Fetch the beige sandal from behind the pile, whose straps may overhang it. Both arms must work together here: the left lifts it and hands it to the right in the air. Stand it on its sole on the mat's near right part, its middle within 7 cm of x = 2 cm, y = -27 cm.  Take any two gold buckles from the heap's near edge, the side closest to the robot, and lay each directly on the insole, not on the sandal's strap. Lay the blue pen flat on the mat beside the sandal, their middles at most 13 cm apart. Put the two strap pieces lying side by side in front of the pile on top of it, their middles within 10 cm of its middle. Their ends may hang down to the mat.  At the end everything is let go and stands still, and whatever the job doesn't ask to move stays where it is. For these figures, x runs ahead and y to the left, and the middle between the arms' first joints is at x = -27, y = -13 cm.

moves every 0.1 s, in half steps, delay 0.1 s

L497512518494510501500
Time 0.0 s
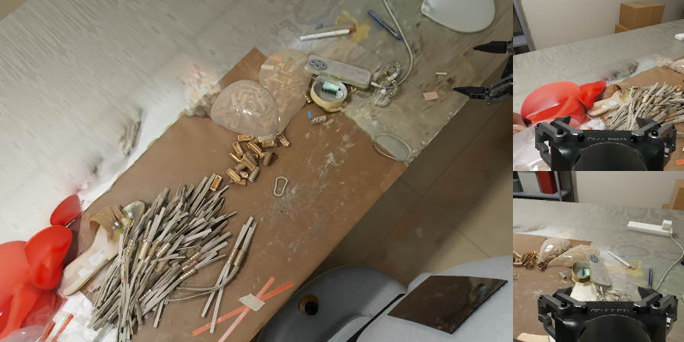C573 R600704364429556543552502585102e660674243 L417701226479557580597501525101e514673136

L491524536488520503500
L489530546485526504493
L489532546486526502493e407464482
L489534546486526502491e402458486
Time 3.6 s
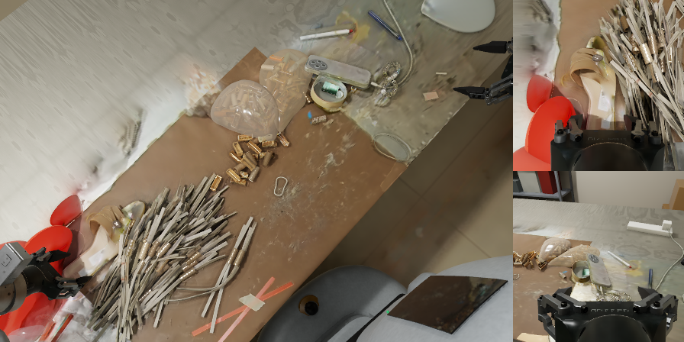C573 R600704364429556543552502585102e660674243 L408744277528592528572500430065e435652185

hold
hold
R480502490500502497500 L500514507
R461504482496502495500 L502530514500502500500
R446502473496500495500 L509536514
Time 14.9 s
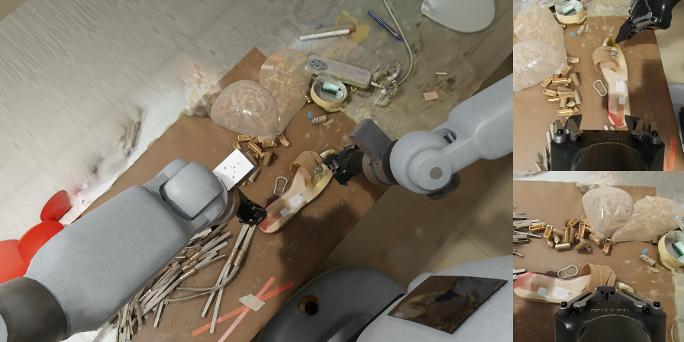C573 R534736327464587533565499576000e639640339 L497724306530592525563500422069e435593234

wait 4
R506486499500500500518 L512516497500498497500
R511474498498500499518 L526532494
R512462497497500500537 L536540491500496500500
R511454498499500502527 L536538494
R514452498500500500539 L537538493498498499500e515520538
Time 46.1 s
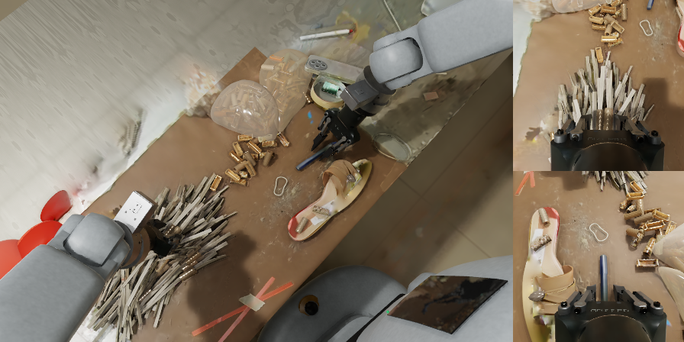C573 R534754337459587472445501584027e621618350 L456737293522594527579499439038e429593219

hold
hold
R511470508 L493470493
R521442515 L488440486
R520430520e563472481 L491426489
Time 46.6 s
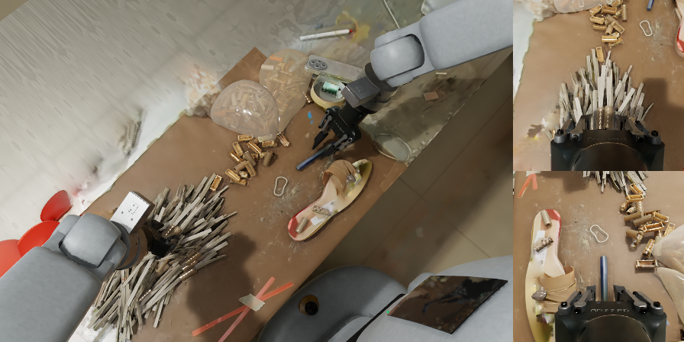C573 R535751337459587472445501583027e623617350 L455733292522594527579499439038e429591216

R516434509e560480479 L498432489
R503458502 L501460491e499488464
R497484500 L502488497e497504480
L505502496
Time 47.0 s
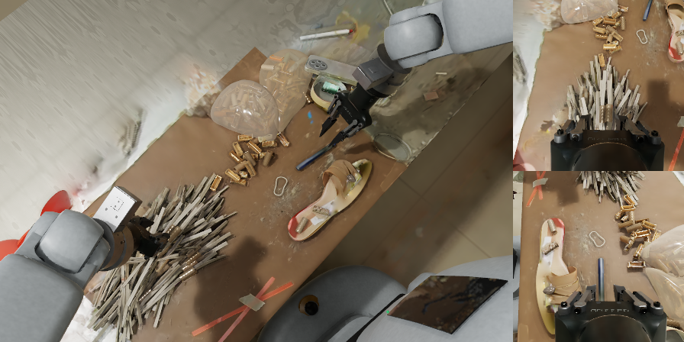C573 R537740340458587472445501584027e632613347 L453723290521594527579500439038e430585208

L506500499
hold
hold
hold
hold
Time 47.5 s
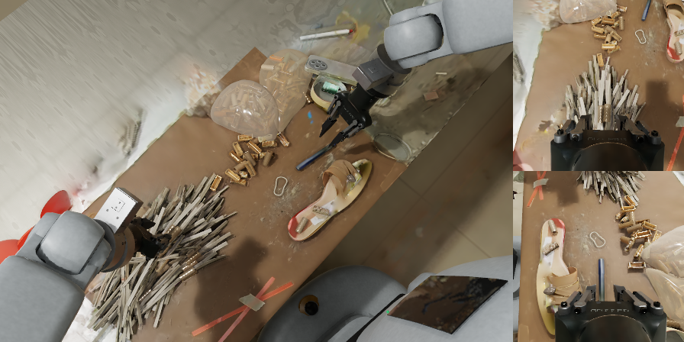C573 R537740339458587472445501583027e632613347 L454723290522594527579499439038e430586208

hold
hold
hold
hold
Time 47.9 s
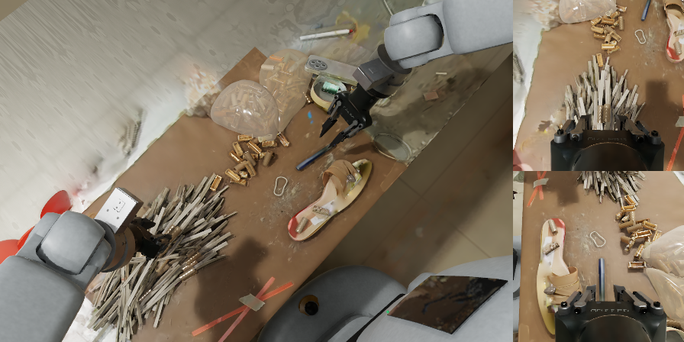C573 R537740339459587472445501583027e632613347 L454723290522594527579499439038e430586208

hold
hold
hold
hold
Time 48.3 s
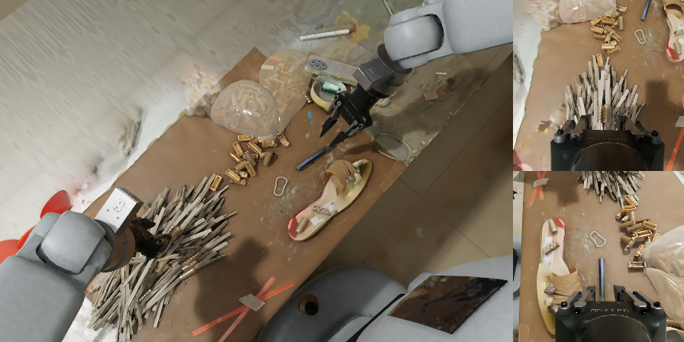C573 R537740339459587472445501583027e632613347 L454723290522594527579499439038e430586208

hold
hold
hold
